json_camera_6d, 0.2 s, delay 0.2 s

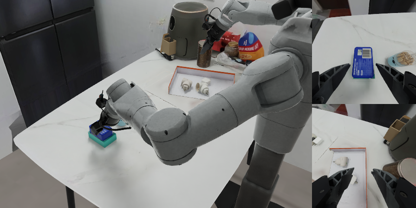R 245 -277 1477, -48 61 63, 29 -57 77, 52. L -210 97 1135, -41 47 78, 64 -45 62, 71. Camera 817, 0 -81 -59
{"right": {"position": [0.245, -0.277, 1.477], "rotation": [-0.827, -0.554, -0.096, 0.290, -0.567, 0.771], "gripper": 0.052}, "left": {"position": [-0.210, 0.097, 1.135], "rotation": [-0.646, -0.755, 0.116, 0.642, -0.454, 0.618], "gripper": 0.071}}

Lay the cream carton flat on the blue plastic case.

{"right": {"position": [0.245, -0.277, 1.477], "rotation": [-0.826, -0.555, -0.096, 0.290, -0.565, 0.772], "gripper": 0.053}, "left": {"position": [-0.149, 0.048, 1.130], "rotation": [-0.634, -0.762, 0.132, 0.659, -0.444, 0.607], "gripper": 0.071}}
